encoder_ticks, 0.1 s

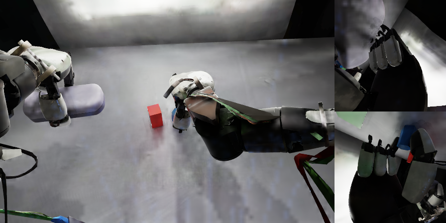R joints -31 -95 70 84 55 -128, 466 23 22, 2 34 -94, -100 3 -2, 28, tips 18 95 80, 18 42 86, 22 76 16, 40 75 8, 57 72 -1. L joints 27 -48 48 -98 -45 154, 440 270 119, 3 -37 -93, 99 10 -1, 65, tips 31 -114 76, 33 -21 79, 18 -74 12, 32 -73 -2, 46 -74 -15. Camera 162 31 483, 57 4 -82, -1 -100 -5
1700,969,2848,3003,2677,595,28,18,95,80,18,42,86,22,76,16,40,75,8,57,72,-1,2354,1506,2595,935,1541,3795,65,31,-114,76,33,-21,79,18,-74,12,32,-73,-2,46,-74,-15

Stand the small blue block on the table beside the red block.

1694,963,2859,2996,2668,600,0,18,95,81,18,41,86,22,76,16,40,75,8,57,72,-1,2354,1506,2595,935,1541,3795,22,31,-114,76,33,-21,79,18,-74,12,32,-73,-2,46,-74,-15
